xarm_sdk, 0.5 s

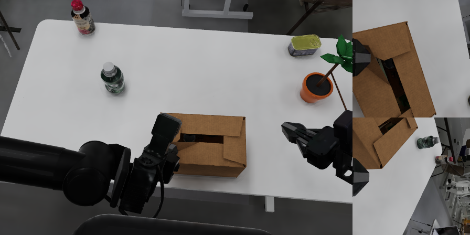R 438 -234 211, 56 66 -50, 77 -64 1, 0. L 353 49 169, 58 -19 -79, -30 -95 1, 0. Camera 140 4 896, 39 6 -92, 15 -99 0
right.set_servo_cartesian([438.2, -233.9, 210.9, 179.1, -59.9, 50.8])
right.set_gripper_position(0)
left.set_servo_cartesian([353.2, 49.3, 168.8, 179.3, -37.7, -16.9])
left.set_gripper_position(0)

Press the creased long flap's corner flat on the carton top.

right.set_servo_cartesian([438.3, -233.5, 210.9, 179.1, -59.9, 50.8])
right.set_gripper_position(4)
left.set_servo_cartesian([382.2, 60.0, 156.5, 179.5, -38.0, -17.0])
